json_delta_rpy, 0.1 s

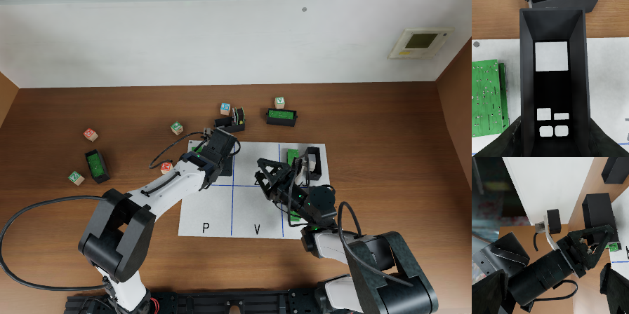R 319 -80 180, 69 72 0, -1 1 -100, 79. L 397 32 81, 52 -8 -85, -8 -100 4, 40. Camera -6 -3 899, 45 -2 -89, -3 -100 0

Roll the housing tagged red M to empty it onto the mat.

{"left": {"position": {"x": 0.0, "y": -0.2, "z": -1.2}, "grip": 0.27}}
